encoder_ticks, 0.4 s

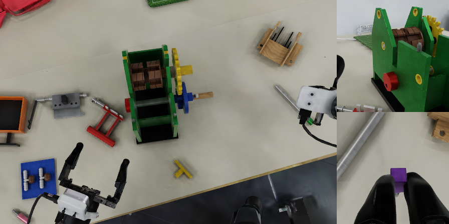R joints -13 -75 1 14 7 5 50, 301 -351 54, 58 11 -81, 77 -41 49, 9. L joints -10 90 -51 -26 -55 -52 11, 264 131 169, 81 -58 11, -58 -81 -1, 81. Camera 149 32 835, 24 -7 -97, -27 -96 0
1905,1191,2064,2211,2126,2108,2620,9,1936,3071,1473,1756,1428,1452,2175,81

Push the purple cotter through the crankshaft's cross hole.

1658,1300,2188,2194,2252,2180,2728,0,1936,3071,1473,1756,1428,1452,2175,82
